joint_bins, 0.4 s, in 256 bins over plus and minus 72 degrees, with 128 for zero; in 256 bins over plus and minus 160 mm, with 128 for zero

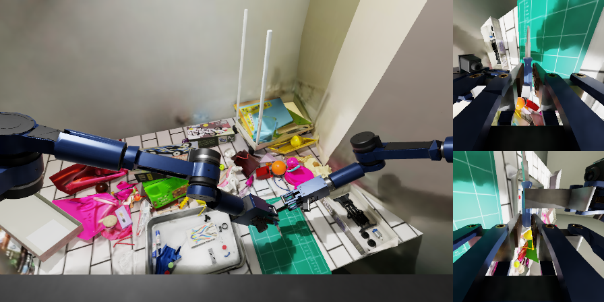R joints -35 46 -76 -11 -52 -33, 344 -156 136, -22 85 -47, -13 45 88, 14. L joints 15 89 -76 123 -32 -117, 309 -149 139, 17 -61 -77, -19 75 -64, 13. Torso joints 27. Base. Camera 22 -1 794, 66 0 -75, 0 -100 0

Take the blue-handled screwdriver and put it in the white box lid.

128 128 128 128 128 128 0 128 128 128 128 128 128 119 128 128 128 128
